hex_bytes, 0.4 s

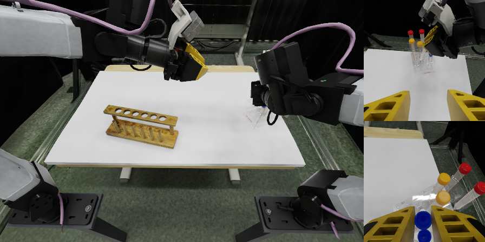R 248 309 392, 29 49 82, 95 -22 -21, 15. L 45 215 368, 92 37 13, 13 1 -99, 35. Camera 466, -1 75 66, 100 1 0

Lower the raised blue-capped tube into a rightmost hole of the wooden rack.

9A283F6F98C671C83AE3E800800800800800800A3B
